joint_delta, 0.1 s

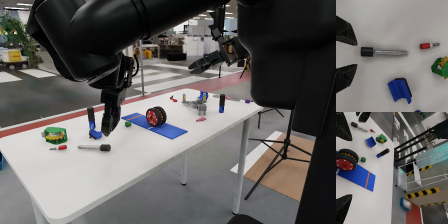R joints 14 -40 -12 -140 -70 52 -1, 412 -136 227, 66 63 -42, 52 -78 -35, 95. L joints -40 63 -57 -115 139 7 79, 407 273 73, 19 8 -98, 57 -82 4, 38. Camera -232 644 403, 65 -68 -34, -72 -70 0

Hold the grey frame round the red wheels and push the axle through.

L493492492521493526497499
